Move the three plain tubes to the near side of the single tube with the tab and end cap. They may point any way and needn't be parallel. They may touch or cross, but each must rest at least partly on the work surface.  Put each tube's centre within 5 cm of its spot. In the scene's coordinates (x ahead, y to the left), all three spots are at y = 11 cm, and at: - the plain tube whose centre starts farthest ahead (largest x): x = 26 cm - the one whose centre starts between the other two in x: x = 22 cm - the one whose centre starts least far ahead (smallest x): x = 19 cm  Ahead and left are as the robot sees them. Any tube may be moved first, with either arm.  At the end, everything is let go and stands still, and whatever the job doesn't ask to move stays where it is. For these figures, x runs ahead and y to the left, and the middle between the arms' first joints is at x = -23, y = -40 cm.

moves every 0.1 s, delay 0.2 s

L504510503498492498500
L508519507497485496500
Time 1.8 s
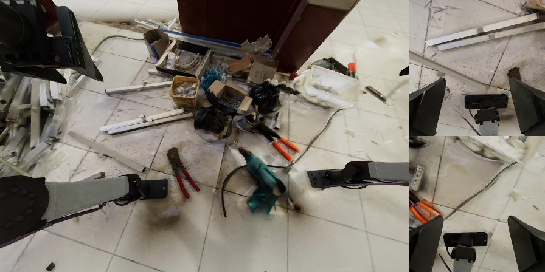C569 R651555322499588548600499504087 L428557310499588547600498506087

L511527509496478494500
L512527512497474494500
L511525513498471495500
L510524514498470495500
L510525514498470495490
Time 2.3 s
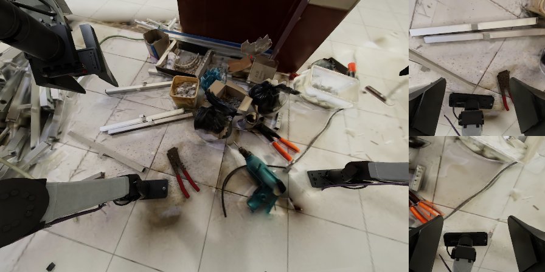C569 R651555322499588548600499504087 L432567312496592539596493528087

L510528515497469494490
L511530515496469494487
L511531515496469494493
L511530514496470494489
L511530513496470495492
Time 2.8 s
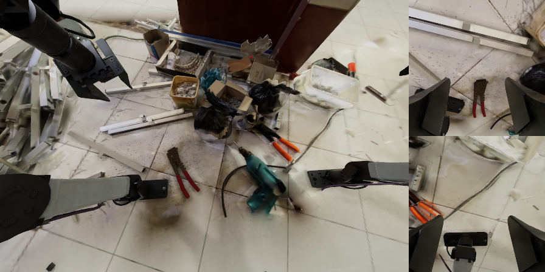C569 R651555322499588548600499504087 L437578317491595531580489558072

L512530512496470495488
L512531512496470495492
L512532511495470494489
L511532511495470494493
L511532510495470494488
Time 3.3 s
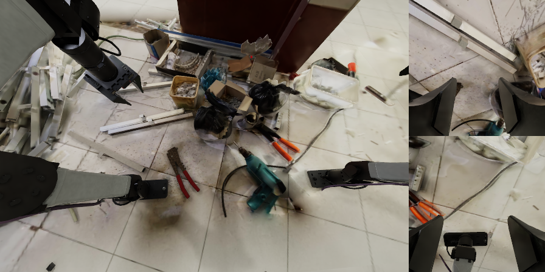C569 R651555322499588548600499504087 L442589322489597522555488582055

L512533509494470494492
L511533507494471494488
L511535506494471494493
L510535504494471494493
L511535503494471493500
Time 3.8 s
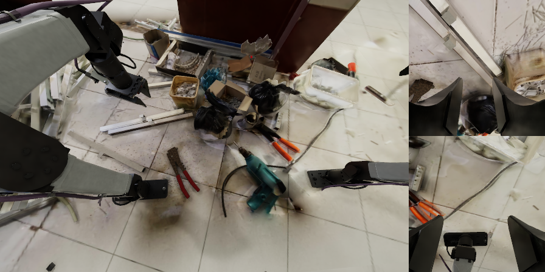C569 R651555322499588548600499504087 L445602326490599512523490597037

L509525501495479494500
L509523499495481494500
L508522498495482493500
L508524496494482493500
L507519495495487494500
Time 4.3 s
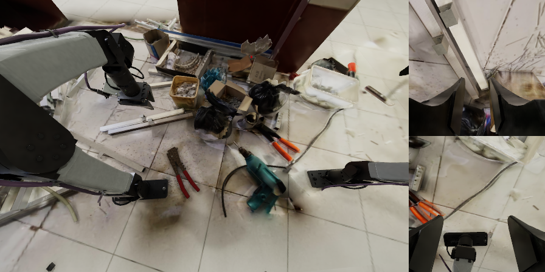C569 R651555322499588548600499504087 L446611328492599507496492600034

L506516495495489494500
L505514495496490495500
L505515494495490495500
L504516492494490495500
L504515492494490495500
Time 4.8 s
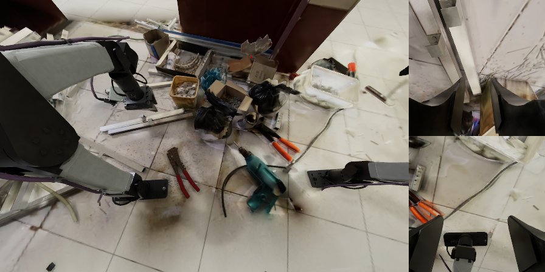C569 R651555322499588548600499504087 L447617329495600505483494598034

L503514492494490495500
L503513492494491495500
L503511492495494496500
L504508492495496496500
L504506491495497497500
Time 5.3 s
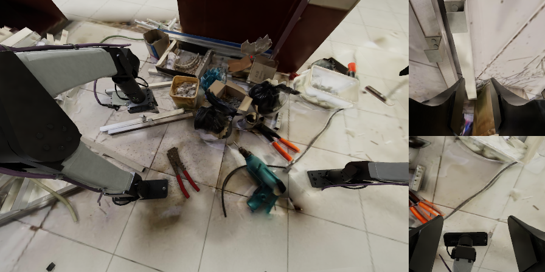C569 R651555322499588548600499504087 L447620329497600503474496597034

L504505491495497497500
L504505491495498497500
L504506491495498497500
L504506491495499497500
L504506491495499497500
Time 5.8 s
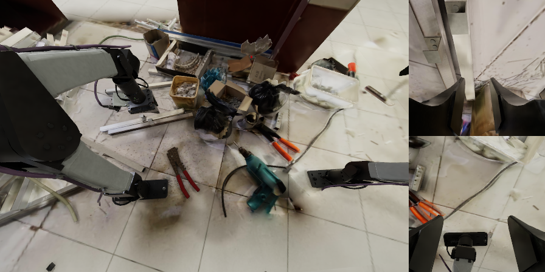C569 R651555322499588548600499504087 L447620329497600504473495596034

L504506490495499497500
L504506490495499497500
L504506490494499497500
L504505490494499497500
L504505490494499497500
L504504490495499497500
L504504490495499497500
L504504490495499497500
L505508488494499496500
L507511486493499496500
L507513484492498496500
L508513484492498496500
L508513485492498496500
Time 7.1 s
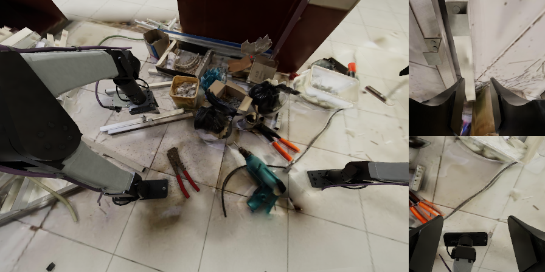C569 R651555322499588548600499504087 L448621328498600503473497596034

L508513485493499495500
L508513485493499495500
L508511486493499496500
L507507488494499497500
L506506489494499497500
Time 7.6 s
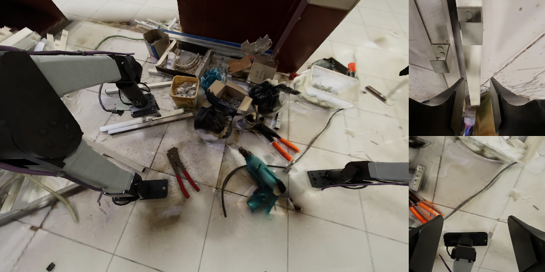C569 R651555322499588548600499504087 L448625326499600500472500596034

L506505489494499497500
L506505489494499497500
L505505489494499497500
L505505489494499497500
L506505489494499497500
L506505489495499497500
L505505489494499497500
L505505489494499497500
L506504489494499497500
L506504489494499497500
L506504489494499497500
L506509489494499497500
L507512488494500497500
L506514489495500497500
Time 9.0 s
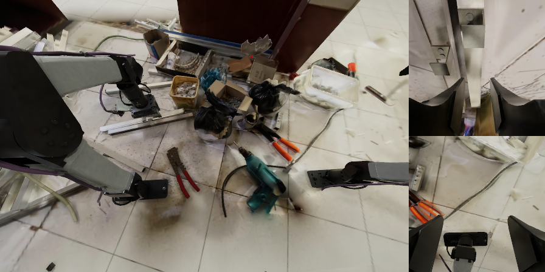C569 R651555322499588548600499504087 L449625326500600499472501596034

L506513490496500498500
L505512493497500498500
L505512495497500498500
L504513495497500498500
L504510494497500498500
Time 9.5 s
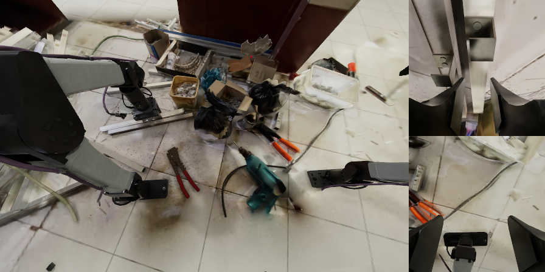C569 R651555322499588548600499504087 L449629325501600497471503596034

L504507494
L504504494
L504504493497500499500
L504504493497500499500
L504504492497500499500
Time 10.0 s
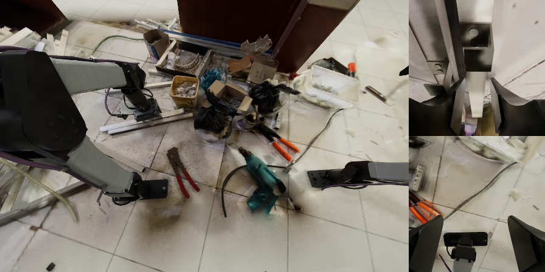C569 R651555322499588548600499504087 L449631325501600498471502596034

L504504492497500499500
L504504492497500499500
L504503493497500499500
L504502493497500499500
L504502493497500499500
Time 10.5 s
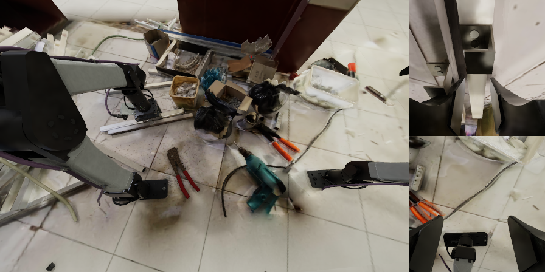C569 R651555322499588548600499504087 L449631325501600498471502596034

L504502493497500499500
L504502493497500499500
L504502493497500499500
L504502493497500499500
L503502493497500499500
L503502493497500499500
L503502494497500499500
L503502493497501499500
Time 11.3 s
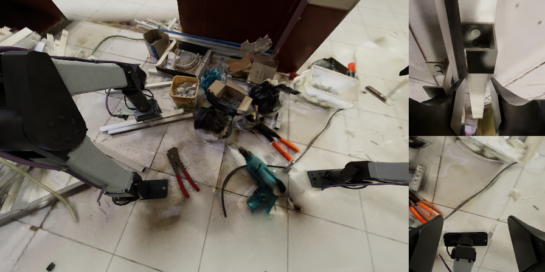C569 R651555322499588548600499504087 L450631325501600498471502596034

L503502493497501499500
L502502493497500499500
L502502494497500499500
L502502494497501499500
L502502494497501499500
L502502493497501499500
L502502493497501499466
L502502494497501499466
L502502494497501499482
L502502494497501499481
L502502494497501499481
L502486492497504499490
L503471490497506499490
L492459488497508499490
L480447492500509500490
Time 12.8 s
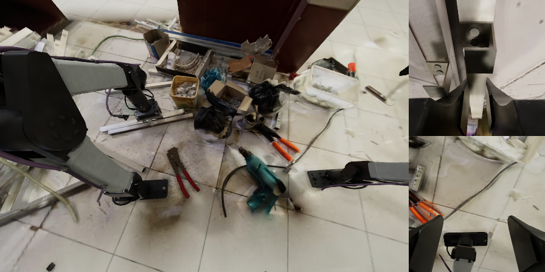C569 R651555322499588548600499504087 L450631324501600497472504596020

L465454495503507500490
L454465495504505501490
L451479493503504501490
L465483495502505502490
L471484511503505502490
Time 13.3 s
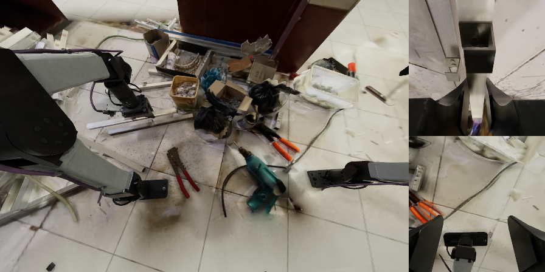C569 R651555322499588548600499504087 L439623321503600493476507597020

L472485525504505503490
L468489535504504503490
L474495537502503502490
L483497538
L492495541
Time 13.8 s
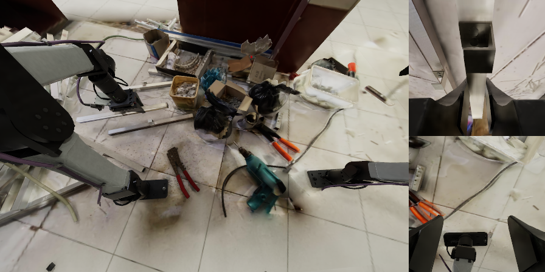C569 R651555322499588548600499504087 L430621329503600497479503598020

L495493529
L499493528500501502490
L501493530
L500494540500500503490
L500495530
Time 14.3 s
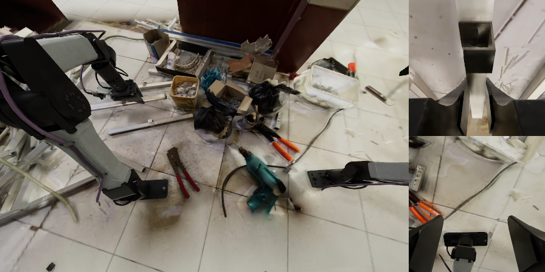C569 R651555322499588548600499504087 L427622344502600498480502598020

L500500524
L499503520498498502490
L497505524
L498506520
L498501512
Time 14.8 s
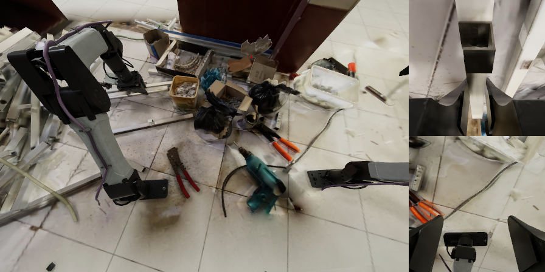C569 R651555322499588548600499504087 L428625360502600500481500598020

L498501504
L497502499
L496504499
L496507499
L496509500
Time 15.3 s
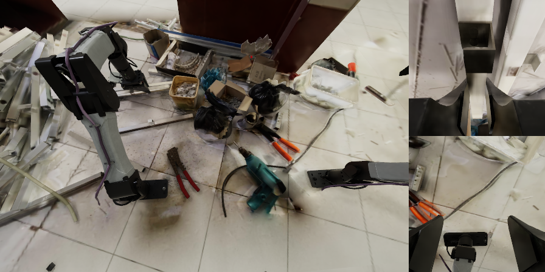C569 R651555322499588548600499504087 L429628363502600499480501598020

L495510502
L495510504502500503490
L495509505502500503490
L495506506502500503490
L495503506502500502490
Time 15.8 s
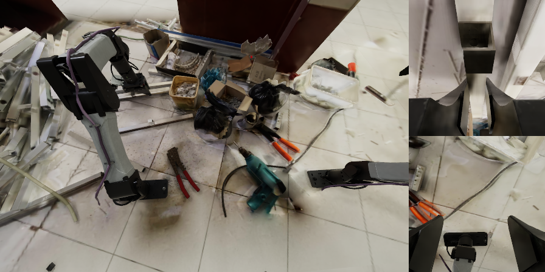C569 R651555322499588548600499504087 L429631361502600497480503598020

L495502506502500502490
L495502506503500502490
L495502506502500502490
L495503506502500502490
L494503506502500503490
L494502506502500503490
L494502506502500503490
L495502506502500502490
L495502506502500502490
L495502506502500502490
L495502506502500502490
L495502506502500502514
L495502506502500502513
L495502506502500502512
L495502504
L496502504
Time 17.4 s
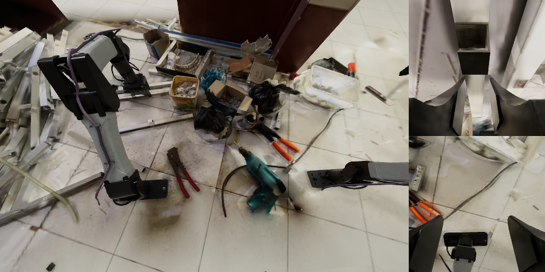C569 R651555322499588548600499504087 L429631362502600498481503598032

L495502504
L497484502503499502500
L498467500504499502500
L498452500507499503500
L498436500511499503500
L504432486508499503500
L511435472503499502500
L515450462498499501500
L518469455495498501507
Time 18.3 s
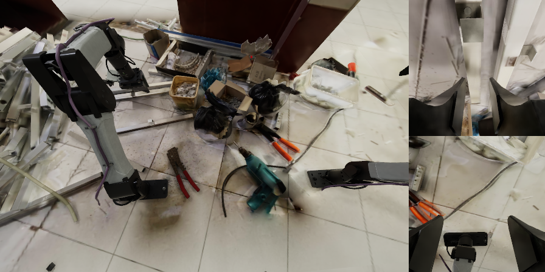C569 R651555322499588548600499504087 L430619361501600505480496598032

L519481450495497501507
L519483449497497501500
L512479469502497502500
L511478476506497503508
L512481475507497503508
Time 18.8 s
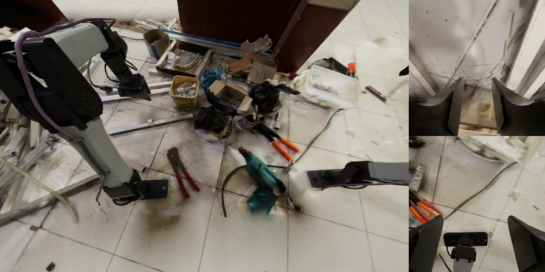C569 R651555322499588548600499504087 L438616342503600493480508598038

L515484464506497503505
L511482475506497503500
L511482476507496503505
L511486474507496503505
L513489465505496502500
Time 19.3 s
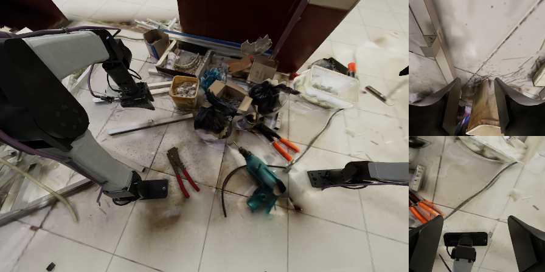C569 R651555322499588548600499504087 L444615331502600495478506597047

L511487473506497502500
L506494485507497502500
L503502491506497502500
L502507493505497502500
L501504495505498502500
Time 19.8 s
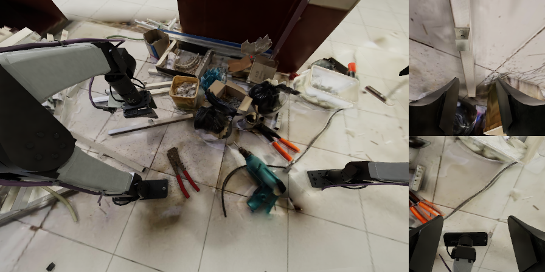C569 R651555322499588548600499504087 L449617320502600495476506597050

L500500498506498502500
L500497499506499502500
L500496498506499502500
L500496498506499502500
L499496497506499502500
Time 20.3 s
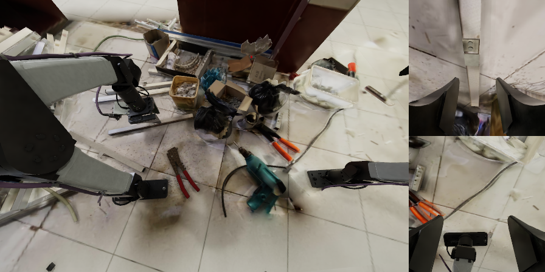C569 R651555322499588548600499504087 L450622318502600494475506597050

L499495498505499502500
L499492499505499502500
L498490500505499502500
L498490499505499502500
L498490498504499502500
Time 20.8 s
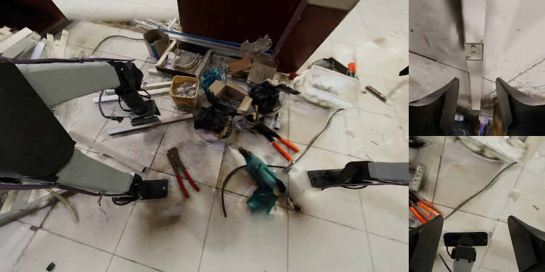C569 R651555322499588548600499504087 L451624317502600495475505597050

L498489498504499502500
L498489499504499502500
L498489499504499502500
L498489499504499502500
L497489499504499502500
L497489499504499502500
L497490499504500502500
L497493498503500502500
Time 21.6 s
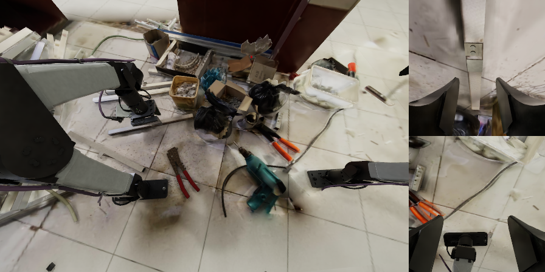C569 R651555322499588548600499504087 L451624317502600496474504596050

L497494497
L497494498
L498493499503500502500
L497493499503500502500
L497493499503500502500
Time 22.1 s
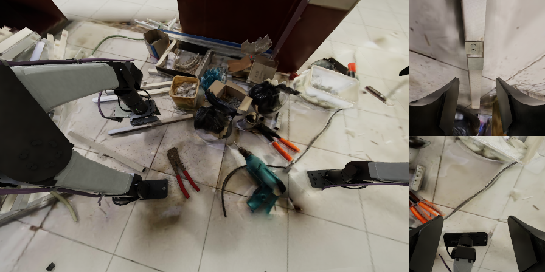C569 R651555322499588548600499504087 L451623317502600497474503597050

L497493499503500502500
L497493499502500502500
L497493499
L498494499
L498495498
L498495499
L498495498
L498495498
L499495498
L499495498
L498495498
L498495499
L498495499
L498495498
L498503495
L498509492500501502500
L497510492
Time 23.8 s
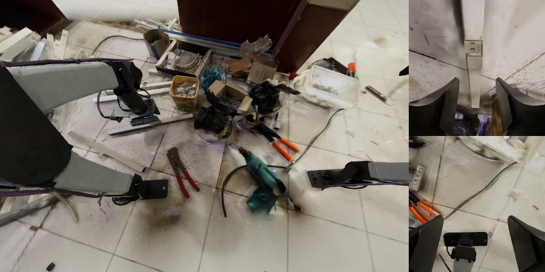C569 R651555322499588548600499504087 L451623317501600498474502597050

L497509497
L498508501502501501500
L498509501
L498510501
L498508500
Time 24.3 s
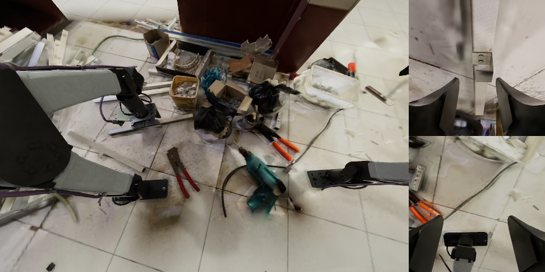C569 R651555322499588548600499504087 L451627315500600497474503597050

L499509500
L499511500
L499513500500501501500
L499512499
L499510498
